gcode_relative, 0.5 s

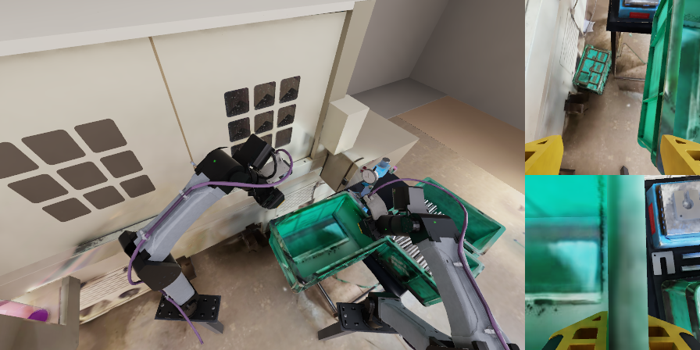R 232 -274 228, 47 24 -85, 45 -89 0, 10. L 264 41 346, 37 -47 -80, -80 -59 -2, 60. Camera -123 56 858, 66 3 -75, 5 -100 1

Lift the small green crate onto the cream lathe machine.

T1 G91 G1 X-0.4 Y0.6 Z0.6 A0.0 B-0.1 C0.1 S0.0
T2 G91 G1 X-3.5 Y-58.4 Z-35.7 A2.0 B2.5 C-6.5 S60.4
